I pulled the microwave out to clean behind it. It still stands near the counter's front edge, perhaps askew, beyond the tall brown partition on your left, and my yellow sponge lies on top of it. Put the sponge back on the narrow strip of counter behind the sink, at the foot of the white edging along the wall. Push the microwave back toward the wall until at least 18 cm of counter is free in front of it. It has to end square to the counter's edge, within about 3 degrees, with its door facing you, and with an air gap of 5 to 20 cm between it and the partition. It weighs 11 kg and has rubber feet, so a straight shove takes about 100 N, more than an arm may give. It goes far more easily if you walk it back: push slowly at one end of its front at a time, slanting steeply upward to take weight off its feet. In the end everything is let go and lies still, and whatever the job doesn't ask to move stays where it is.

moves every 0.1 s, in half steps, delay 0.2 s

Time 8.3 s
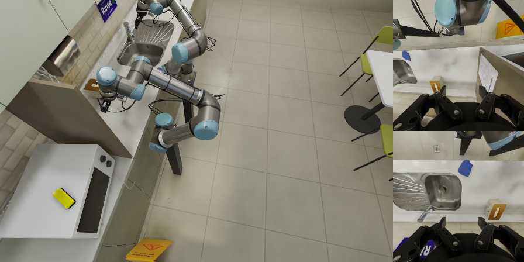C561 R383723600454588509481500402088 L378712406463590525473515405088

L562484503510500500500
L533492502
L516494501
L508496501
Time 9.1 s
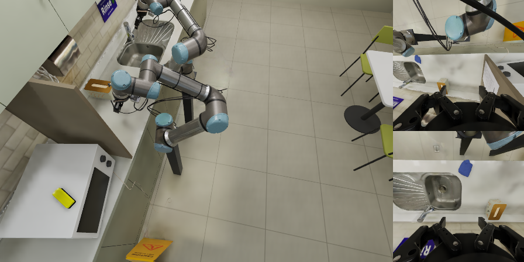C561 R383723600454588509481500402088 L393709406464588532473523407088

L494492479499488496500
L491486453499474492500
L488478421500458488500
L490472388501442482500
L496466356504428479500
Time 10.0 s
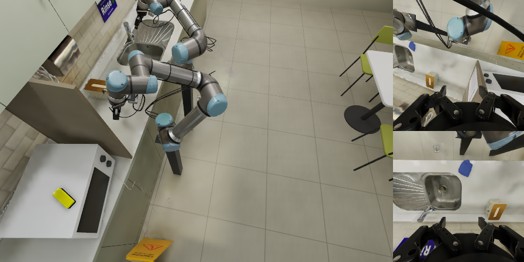C561 R383723600454588509481500402088 L392703388463591521506525403088

L570480327513422481500
L571486353511434484500
L561492389510450488500
L542496427507468493500
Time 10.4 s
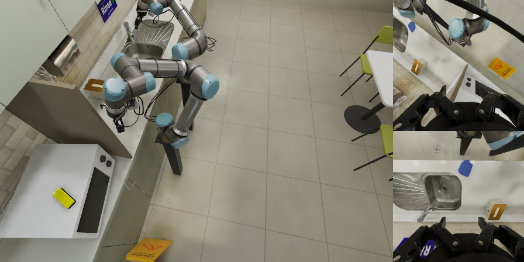C561 R383723600454588509481500402088 L397700368466593513538527412088

L527498456503482495500
L514500477502490498500
L506502489
L503502493
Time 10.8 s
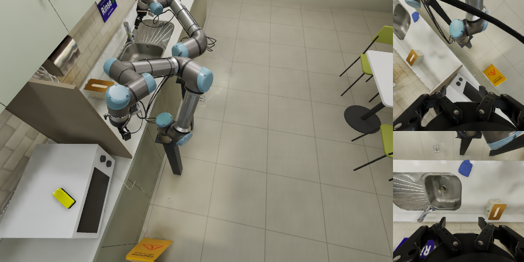C561 R383723600454588509481500402088 L404699356467594510556528422088

L501502496
hold
hold
L493500493498502500500
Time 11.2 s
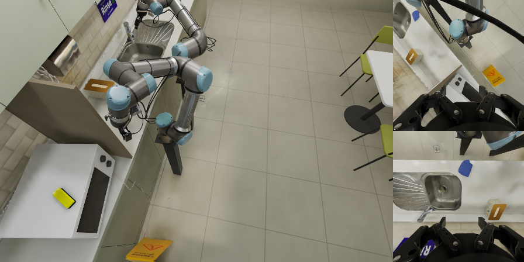C561 R383723600454588509481500402088 L405699355468594510558528423088

L475500474497504505500
L451502444492510512500
L423504410486514521500
L398506374481520528500
L380512343474524533500
L371518318468528538500
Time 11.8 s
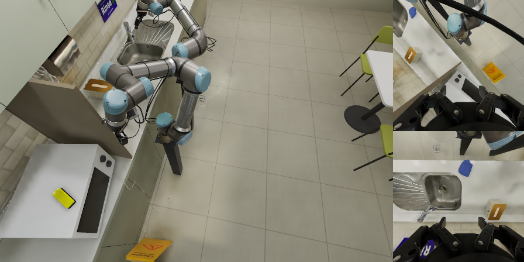C561 R383723600454588509481500402088 L400699348464593508554528421088

L370524300462532539500
L374528291459534540500
L386534291454534539500
L400536301454532537500
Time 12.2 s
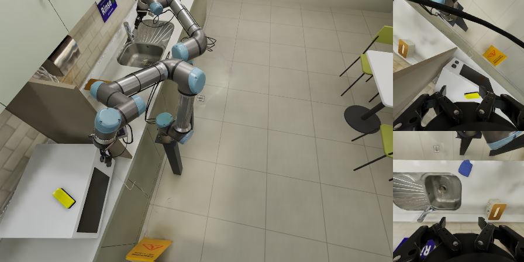C561 R383723600454588509481500402088 L387700331453588502543525413088

L417538316453530533500
L436538339458526528500
L452534371464522523500
L467528406473516517500
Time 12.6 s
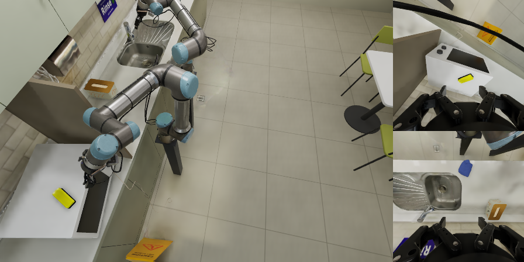C561 R383723600454588509481500402088 L372705303438578493526512404088

L479520441482510511500
L488512468489506506500
L495506485494504503500
L497504494
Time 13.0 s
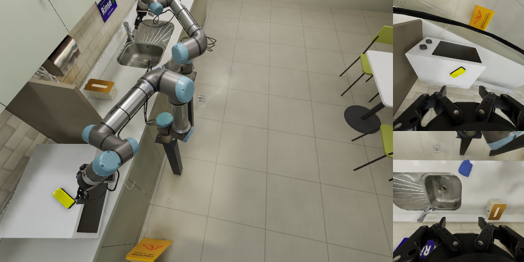C561 R383723600454588509481500402088 L367708290431571488518501402088

hold
hold
hold
hold
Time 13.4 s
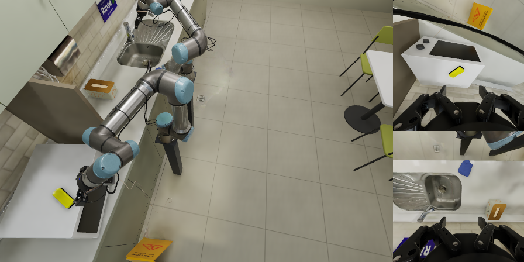C561 R383723600454588509481500402088 L367709288430571488517500402088

L498504500500502500500
L489512496501508496500
L479522488501518494500
L464536480500532490500
L451548474500544490500
L440562470500554490500
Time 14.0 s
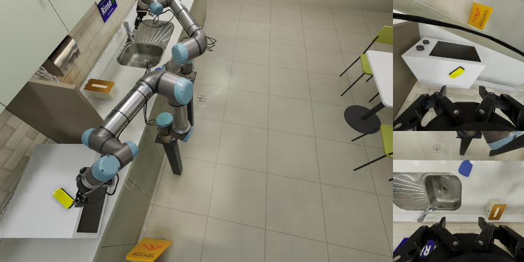C561 R383723600454588509481500402088 L366710288431571490514500401088

L431574468501562492500
L427582469501568494500
L425588469502572498500
L426590473502572502500
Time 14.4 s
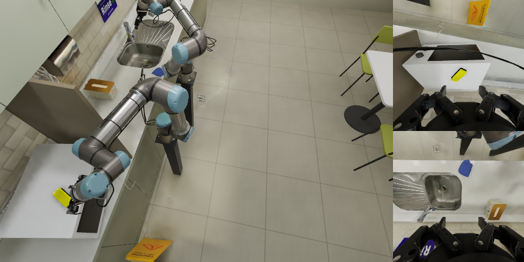C561 R383723600454588509481500402088 L359717284433574505493500400088

L429588476503568506500
L433584480504564509500
L442574484504556509500
L453562488504546509500
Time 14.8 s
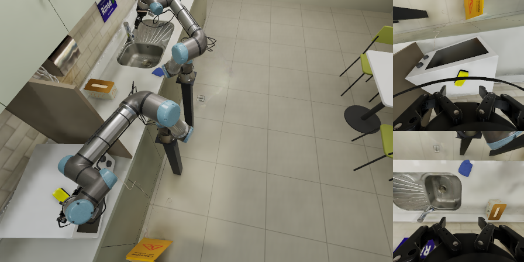C561 R383723600454588509481500402088 L350728281438574525464500407088

L464546492503532508500
L477528496503520506500
L486516499503512504500
L492506499502506502500
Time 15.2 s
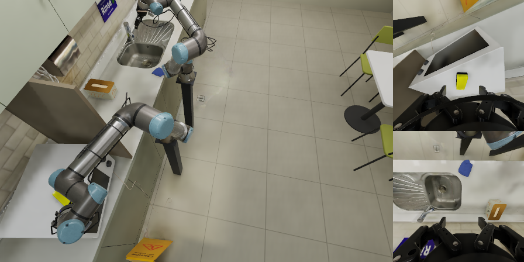C561 R383723600454588509481500402088 L344736279441572538446500416088

L496502499
hold
hold
hold
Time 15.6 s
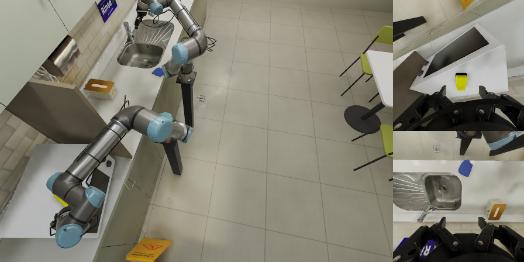C561 R383723600454588509481500402088 L343738279442571541443500418088

L493508505
L487518508
L487518508
L484524511
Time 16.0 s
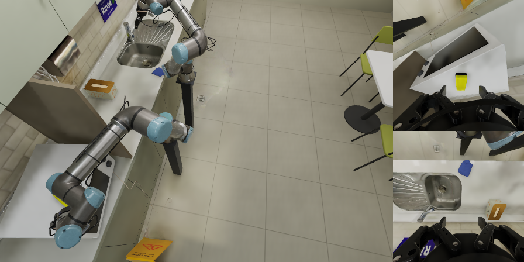C561 R383723600454588509481500402088 L343738279442570541442500418088

L482526513
L484520511
L482522513
L480526514498502500500
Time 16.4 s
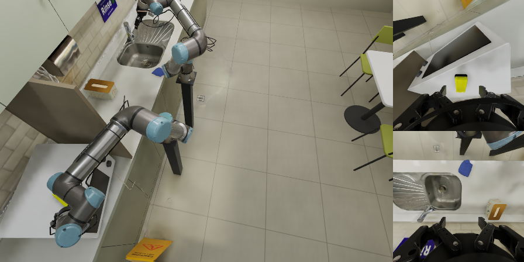C561 R383723600454588509481500402088 L341741280442570541442501418088

L486520513
L484522513
L484524515
L486520513
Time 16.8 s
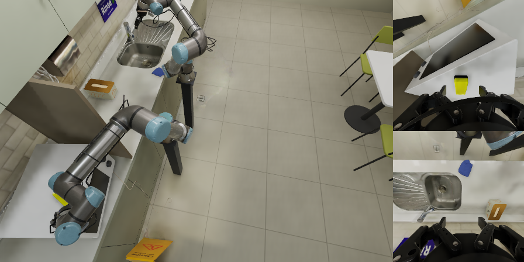C561 R383723600454588509481500402088 L339744281442571541442501418088

L486522513
L486520513
L486520513
L486520513
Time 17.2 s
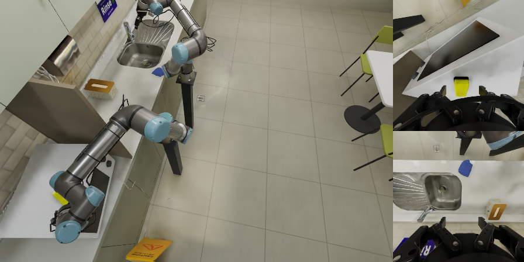C561 R383723600454588509481500402088 L337747283443571542442500419088

L486518513
L488516510
L491512508500498500460
L495506505500498500460
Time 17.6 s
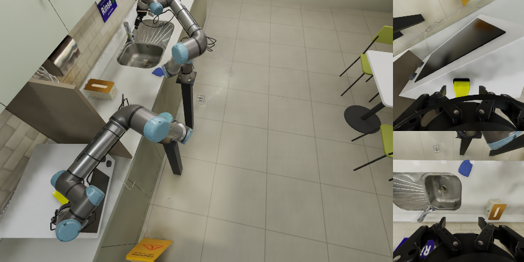C561 R383723600454588509481500402088 L335750284443571542442500419088

L499502504500500500460
hold
L500498502500500500460
L502498502500500500460
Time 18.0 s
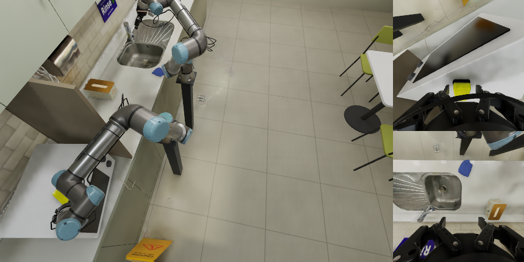C561 R383723600454588509481500402088 L334751285443571541442500419066

L502498502500500500460
L502498502500500500460
L502500500500500500464
L500500500500500500468
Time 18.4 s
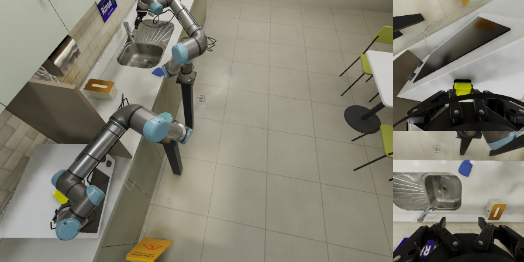C561 R383723600454588509481500402088 L334751285443571541442500419035

L500500500500500500468
L500500500500500500468
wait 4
L500490500
L500478500
L500478500
L500466498
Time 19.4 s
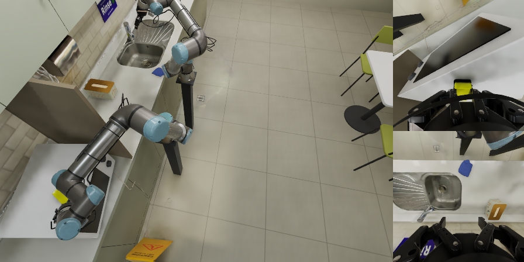C561 R383723600454588509481500402088 L334751285443571542442501419033

L500462498
L500468498
L500476498
L500484498
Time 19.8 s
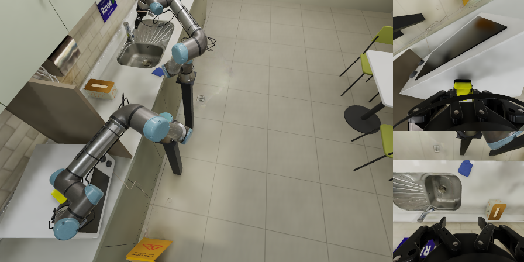C561 R383723600454588509481500402088 L334747285443571542442501419033

L500490498
L500494498
hold
hold
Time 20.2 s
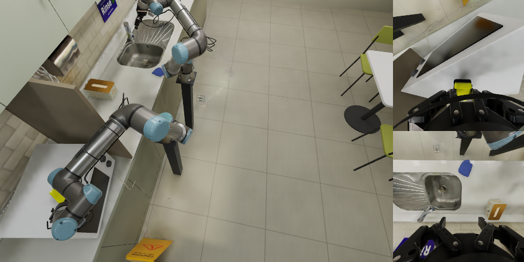C561 R383723600454588509481500402088 L334745285443571542442501419033

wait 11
L510496510
L539488538499500492490
L585476578497502484490
L641466627495506474490
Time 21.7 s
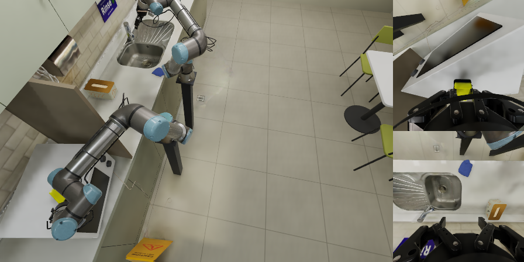C561 R383723600454588509481500402088 L334745285443571542442501419033

L695464676495510464490
L668472650497508470490
L700480681495510464490
L651488635497508474490
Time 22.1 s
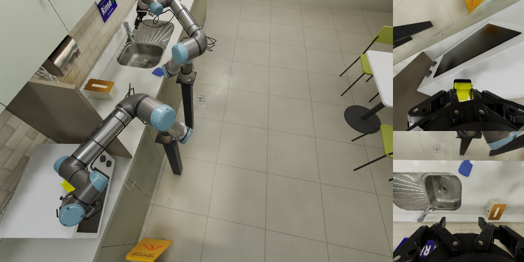C561 R383723600454588509481500402088 L345742295448575541441504419033

L686498669496510468490
L717508696497514464490
L680510662499512470490
L700522679498514468490
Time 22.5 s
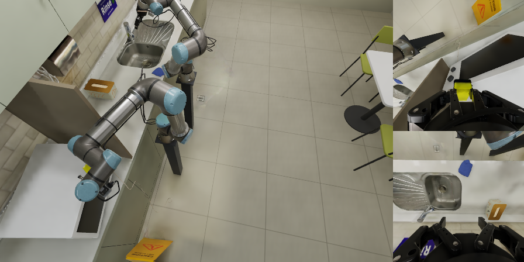C561 R383723600454588509481500402088 L367739315460582542439510422033

L697530675499514470490
L653526637500510476490
L643530626500510478490
L609526596501508482490
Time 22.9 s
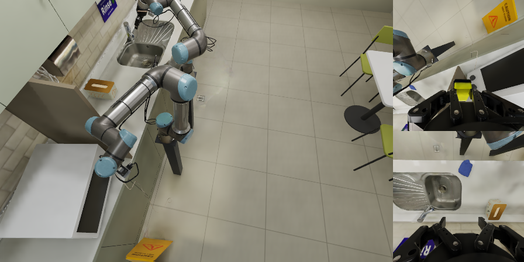C561 R383723600454588509481500402088 L393741339476587543436519425033

L575520568500506488490
L548512542501504492490
L526506522
L512504512
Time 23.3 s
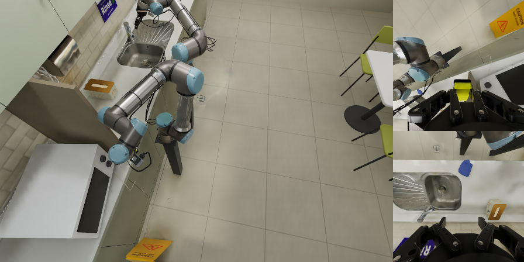C561 R383723600454588509481500402088 L407744351484589544435524428033

L507502505
L503500504
hold
hold
